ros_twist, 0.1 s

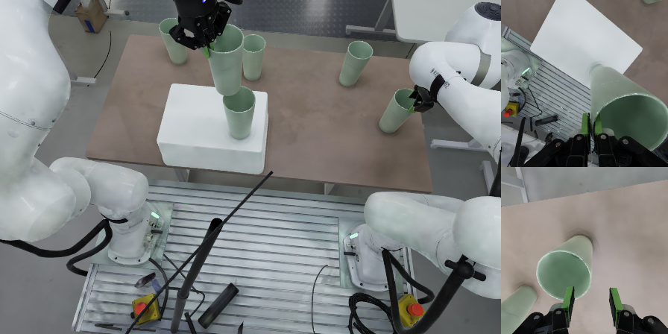R 369 -452 201, 8 -1 -100, -99 12 -8, 43. L 240 135 470, 6 -7 -100, 65 -76 9, 4. Camera -270 2 974, 43 3 -90, 10 -100 2

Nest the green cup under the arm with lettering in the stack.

right_twist: {linear: {x: 0.000, y: 0.000, z: 0.000}, angular: {x: 0.00, y: 0.00, z: 0.00}}
right_gripper: {position: 0.042}
left_twist: {linear: {x: -0.038, y: -0.061, z: -0.002}, angular: {x: 0.00, y: -0.03, z: -0.14}}
left_gripper: {position: 0.000}
